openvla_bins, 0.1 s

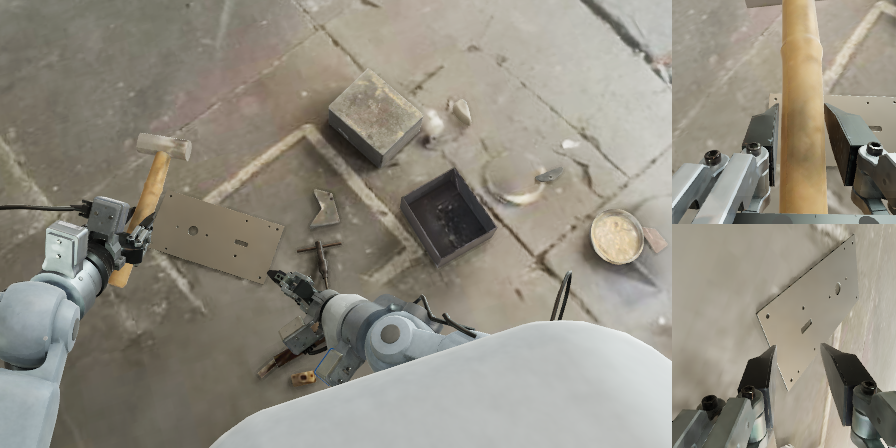R -95 90 1151, -62 -26 74, -50 -59 -63, 30. L -289 -15 1060, 18 -43 88, 96 26 -7, 29. Camera 1195, 0 -29 -96

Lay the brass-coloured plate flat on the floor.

128 128 127 128 128 128 75 128 128 128 128 128 128 0
